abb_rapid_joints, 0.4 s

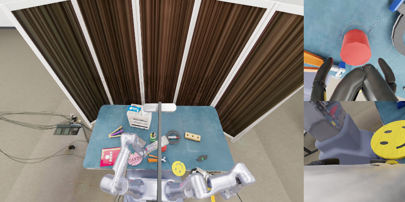R joints 14 -56 -22 -100 -102 51 47, 104 -305 68, -27 88 -40, 86 4 -51, 52, tips -17 91 123, -32 129 144, -31 74 86, -43 74 67, -58 71 57. L joints -103 -97 10 -93 23 54 42, 356 -74 85, -20 -11 -97, 51 -86 -1, 80, tips 26 80 134, 44 145 145, 34 77 77, 47 83 63, 62 81 51. Camera -63 18 1289, 62 2 -79, 3 -100 0
T_ROB_R: MoveAbsJ [14.1,-56.2,-21.8,-100.0,-101.9,51.4,47.0], vmax, fine, tool0;
T_ROB_R: g_MoveTo 52.4;
T_ROB_R: Set_thumb [-16.6,90.8,123.1];
T_ROB_R: Set_index [-32.2,128.9,144.1];
T_ROB_R: Set_middle [-31.1,74.1,86.0];
T_ROB_R: Set_ring [-42.6,74.4,67.1];
T_ROB_R: Set_little [-58.5,71.3,57.2];
T_ROB_L: MoveAbsJ [-103.2,-96.8,9.9,-93.3,23.0,53.6,41.8], vmax, fine, tool0;
T_ROB_L: g_MoveTo 79.7;
T_ROB_L: Set_thumb [26.3,80.1,134.4];
T_ROB_L: Set_index [43.7,144.9,145.4];
T_ROB_L: Set_middle [33.7,76.9,77.0];
T_ROB_L: Set_ring [46.7,83.4,62.7];
T_ROB_L: Set_little [61.5,80.9,51.3];

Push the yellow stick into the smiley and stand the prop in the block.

T_ROB_R: MoveAbsJ [15.7,-59.1,-24.8,-97.1,-101.3,49.1,64.6], vmax, fine, tool0;
T_ROB_R: g_MoveTo 44.4;
T_ROB_R: Set_thumb [-16.3,91.5,122.1];
T_ROB_R: Set_index [-32.1,126.1,143.7];
T_ROB_L: g_MoveTo 84.5;
T_ROB_L: Set_thumb [26.2,80.6,134.1];
T_ROB_L: Set_index [43.7,144.7,145.4];
